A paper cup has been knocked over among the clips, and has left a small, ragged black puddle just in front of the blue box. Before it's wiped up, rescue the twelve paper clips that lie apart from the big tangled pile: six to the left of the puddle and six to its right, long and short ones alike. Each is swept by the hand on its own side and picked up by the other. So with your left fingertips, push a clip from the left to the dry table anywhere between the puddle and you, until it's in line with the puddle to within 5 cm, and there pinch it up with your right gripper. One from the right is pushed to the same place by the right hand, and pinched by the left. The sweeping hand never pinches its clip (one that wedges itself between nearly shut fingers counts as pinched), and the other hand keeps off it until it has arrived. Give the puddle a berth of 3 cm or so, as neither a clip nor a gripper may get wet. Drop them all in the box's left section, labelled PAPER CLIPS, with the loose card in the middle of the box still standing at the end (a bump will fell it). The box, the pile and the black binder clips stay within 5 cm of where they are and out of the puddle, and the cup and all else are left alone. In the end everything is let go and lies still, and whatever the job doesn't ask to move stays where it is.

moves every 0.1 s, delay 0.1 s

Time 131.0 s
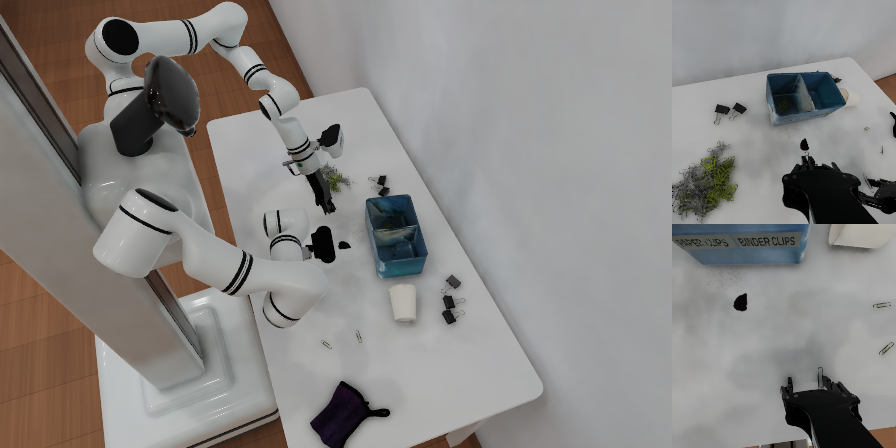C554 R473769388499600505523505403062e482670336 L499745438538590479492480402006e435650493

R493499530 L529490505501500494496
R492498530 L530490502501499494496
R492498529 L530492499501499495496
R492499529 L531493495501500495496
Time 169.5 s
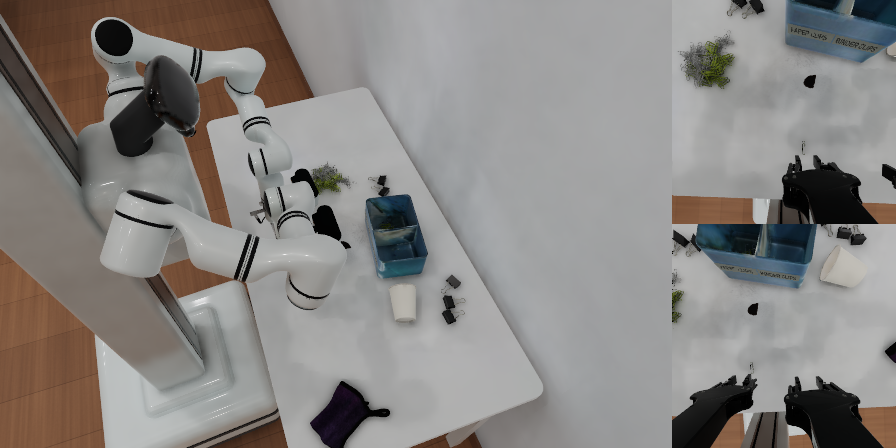C554 R477750383500600500536500407035e492652335 L464758415500600501539500408028e447658462

L502508500500500500491
L505515499500501500491
L505522497499502500494
L504525496
L501523498
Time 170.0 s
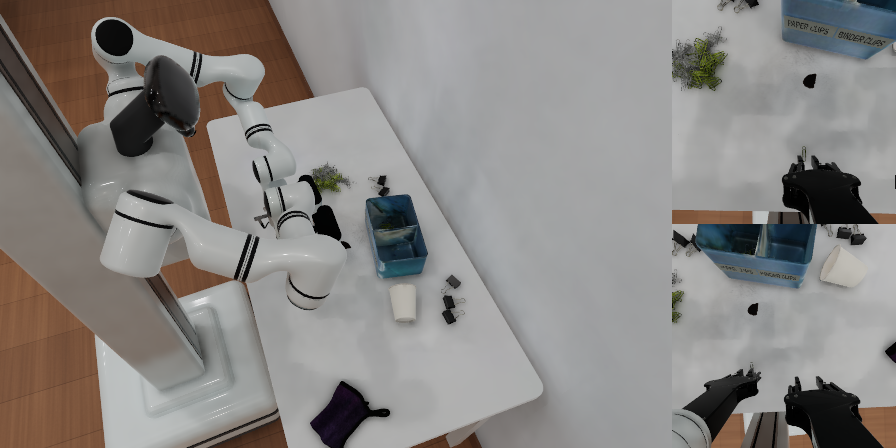C554 R477750383500600500536500407035e492652335 L466764415500600500538500407020e446660460

L499518498
L499511498e500502493
L500506499e501499495
L501502499500500500493
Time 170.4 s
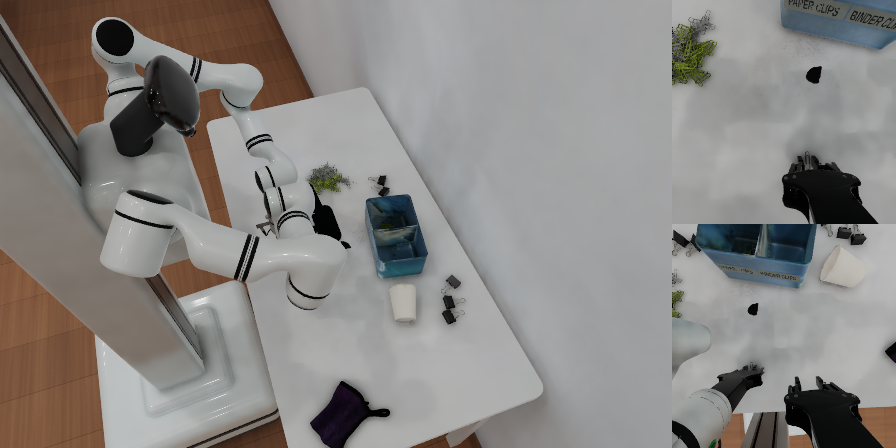C554 R477750383500600500536500407035e492652335 L466770415500600500538500407020e445663457

L501502499500500500493
L501503498500500500491
L500503499500500500495
L500502499500501500490
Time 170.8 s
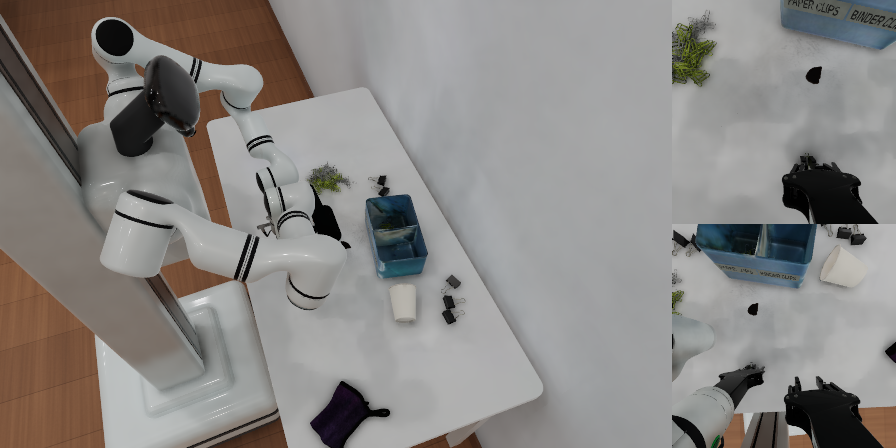C554 R477750383500600500536500407035e492652335 L467771415500600500538500408009e445663457

L500500501500500500493
hold
hold
hold
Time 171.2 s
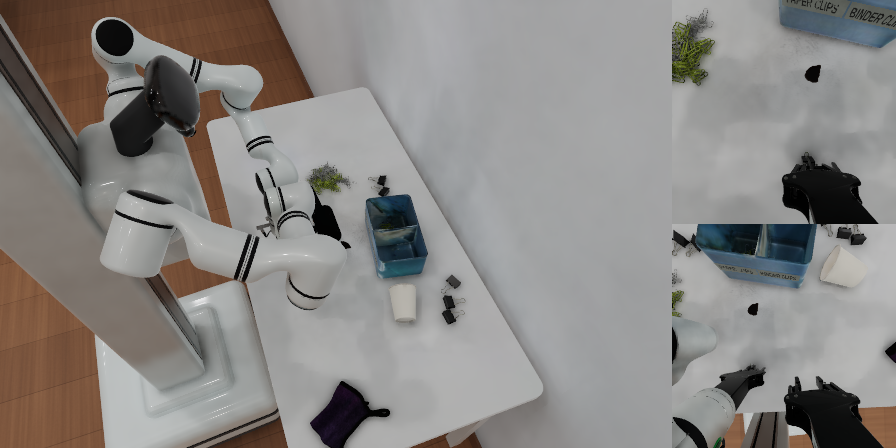C554 R477750383500600500536500407035e492652335 L466771414500600500538500407006e445663457

L501495501
L501491501
L501482500
L501475500
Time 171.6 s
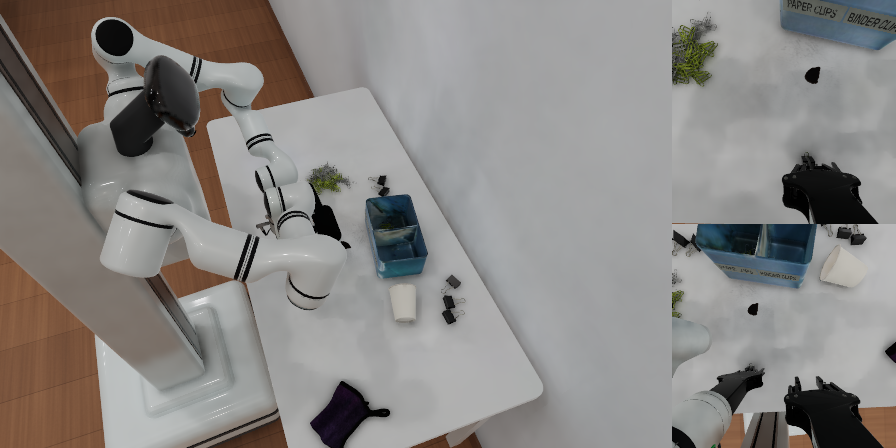C554 R477750383500600500536500407035e492652335 L466768415500600500538501407006e446662458

L502477501
L503482502
L502490501
L501496500
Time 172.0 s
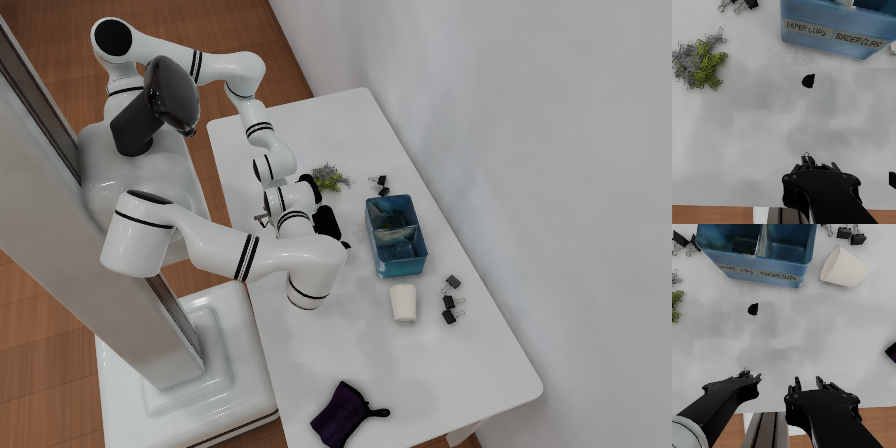C554 R477750383500600500536500407035e492652335 L466761415500600500538501407006e448658460

hold
hold
hold
L506498504497501498496
L510497507495501496496
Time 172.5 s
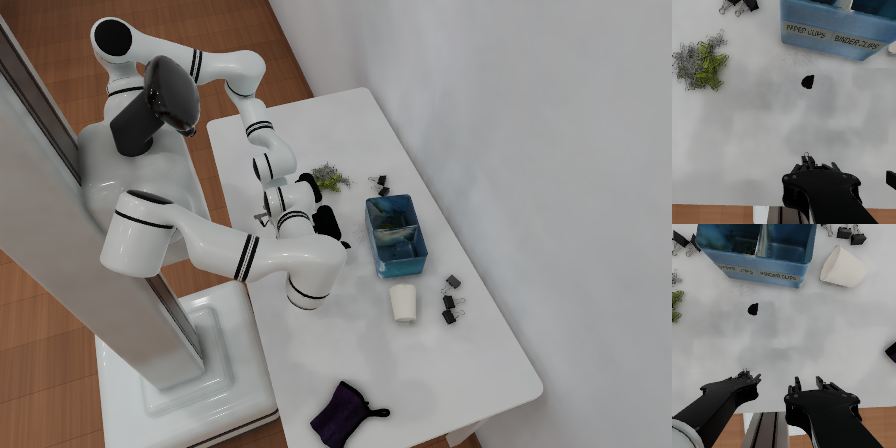C554 R477750383500600500536500407035e492652335 L467760414500600499537499407005e448657463

L518494514493501493496
L521491516492502491496
L524490520493501491496
L523489520494501492496
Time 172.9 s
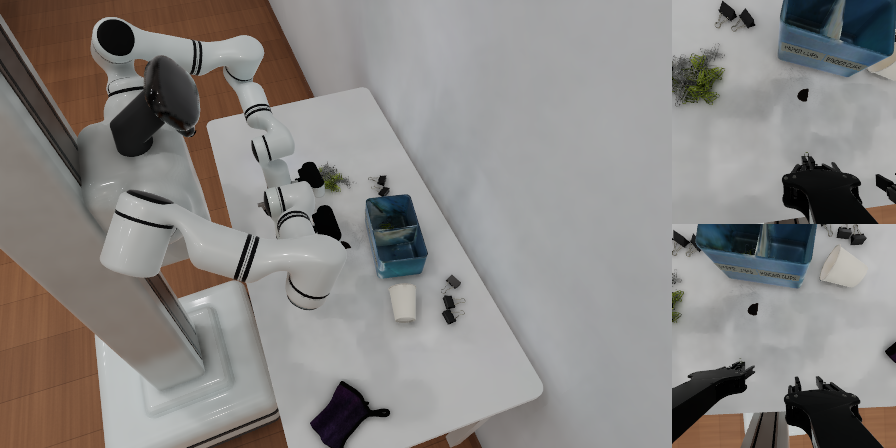C554 R477750383500600500536500407035e492652335 L473757419510599490534487407005e445655473

L523489520495501492496
L524489519495501492496
L524489519496501492496
L523488518497501493496
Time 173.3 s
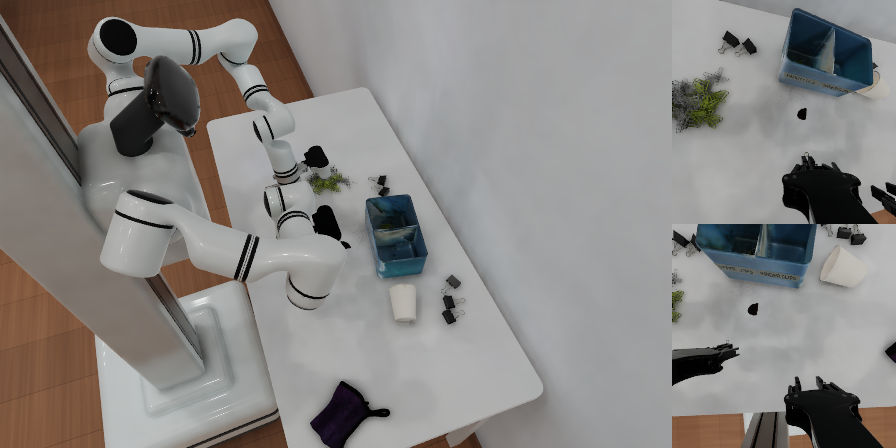C554 R477750383500600500536500407035e492652335 L481753426520596482530477407006e441653484

L523488518498501493496
L523489517499501493496
L523489517500501493496
L525489515500501494496
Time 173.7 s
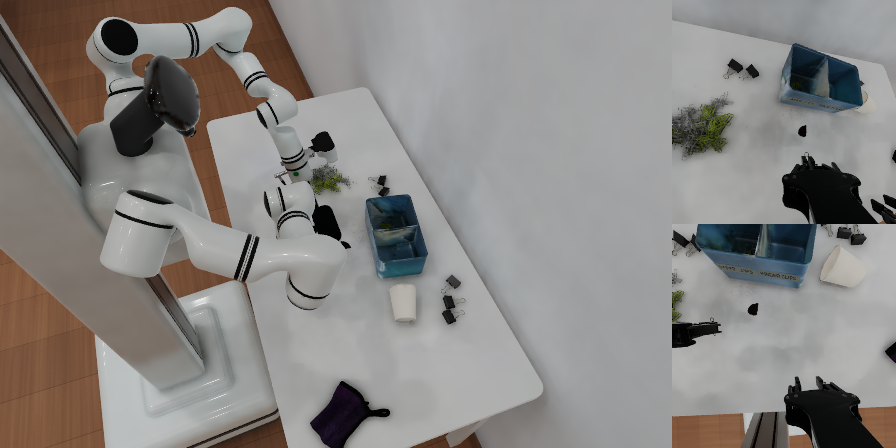C554 R477750383500600500536500407035e492652335 L491748433530593479525472407006e438650490

L526489514500501494496
L526489512501501494496
L527489510501501494496
L528489508501501494496
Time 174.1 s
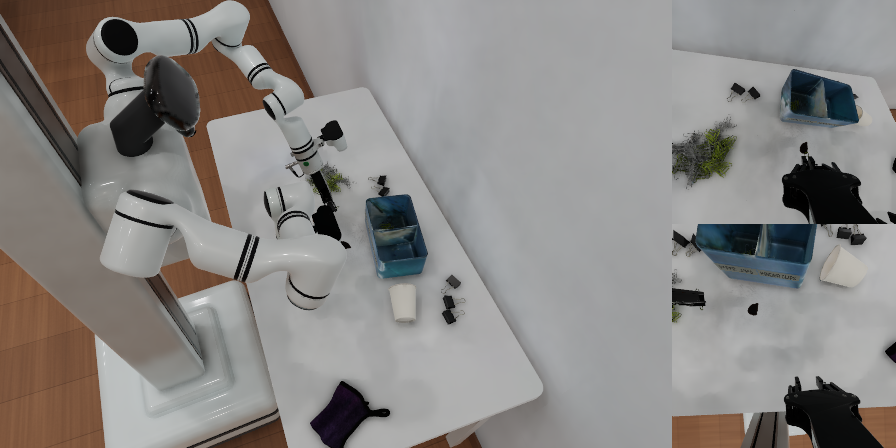C554 R477750383500600500536500407035e492652335 L501744439537591480520471406006e438648492

L529491505501501494496
L529491502502501494496
L529493498502501494496
L529494495502502494496
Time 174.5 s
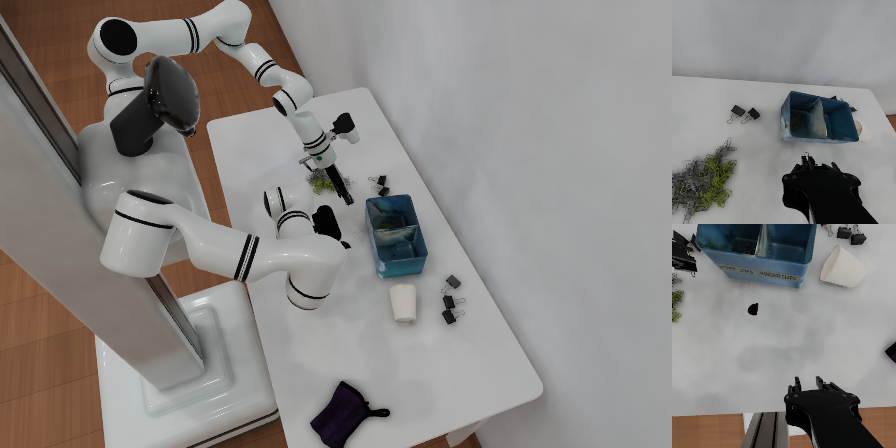C554 R477750383500600500536500407035e492652335 L511741441543589482518472406006e439647490

L529498495502502495496
L529501494502501495496
L528505494502501495496
L527509495502502495496
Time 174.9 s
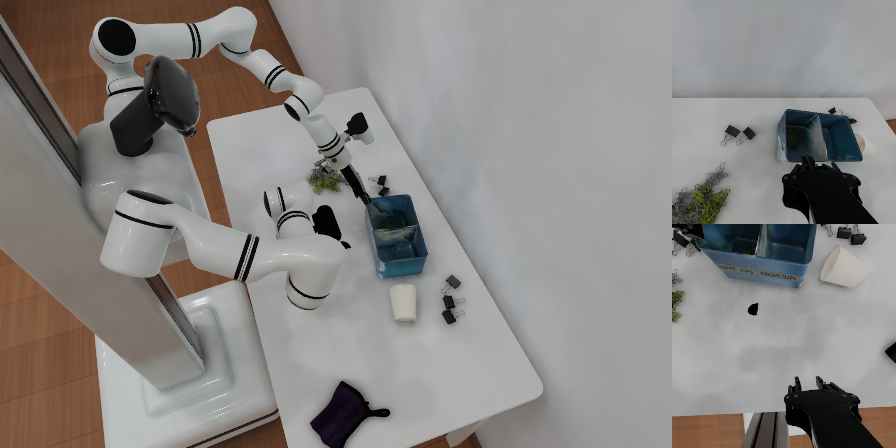C554 R477750383500600500536500407035e492652335 L523740441549586485515475404006e443648484

L525513496502501496496
L522517496501501497496
L517516494
L513514495
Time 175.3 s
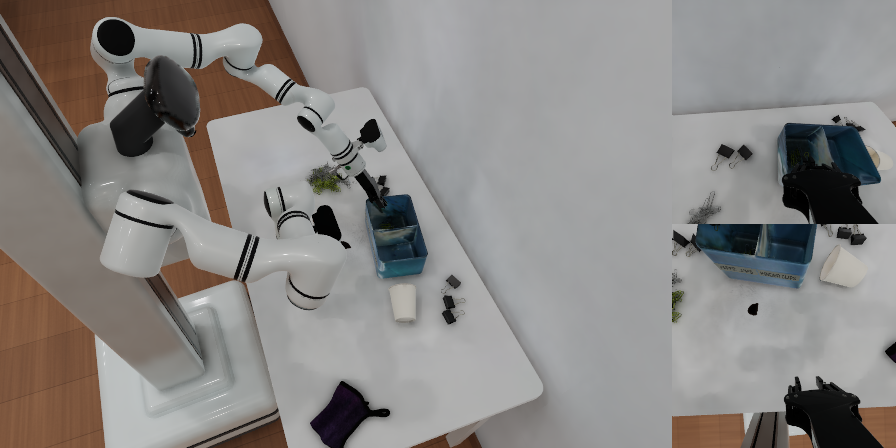C554 R477750383500600500536500407035e492652335 L534745442554583487512478403006e446653476

L507508494499500500530
L501504495499499500530
L500501496499500500523
L500500499500501500506
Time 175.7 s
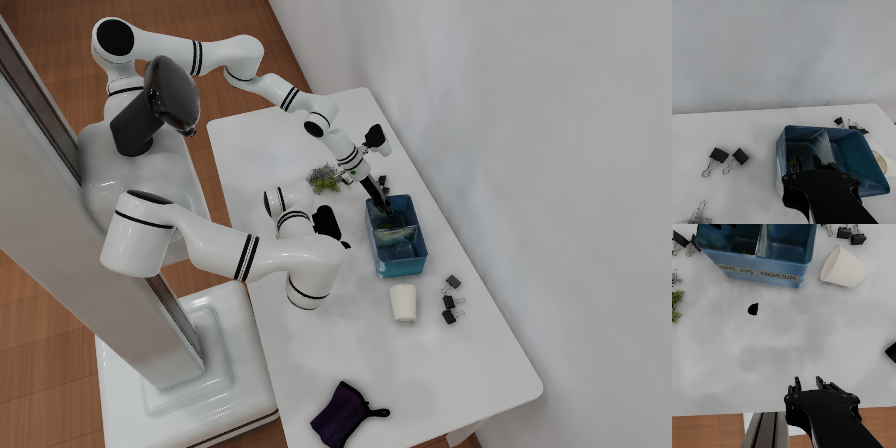C554 R477750383500600500536500407035e492652335 L536748441554583487512477404031e446656471

hold
hold
hold
L495496498
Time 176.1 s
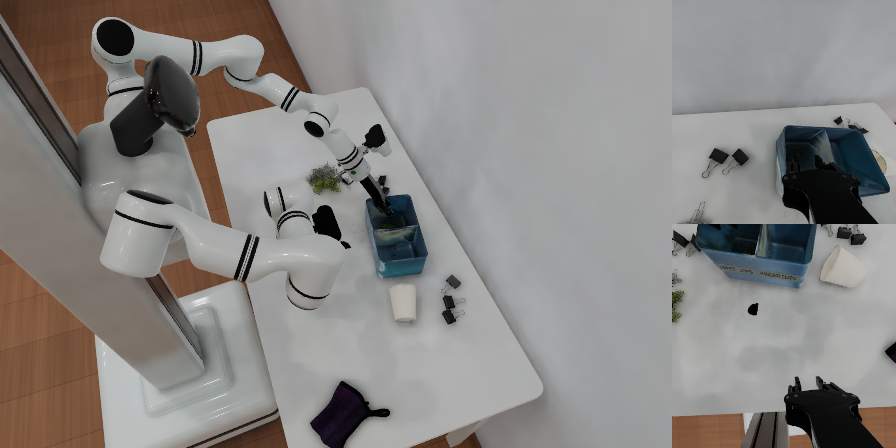C554 R477750383500600500536500407035e492652335 L536748441554583487512477403034e446655472

L490491497
L485486500
L483482502
L482481499
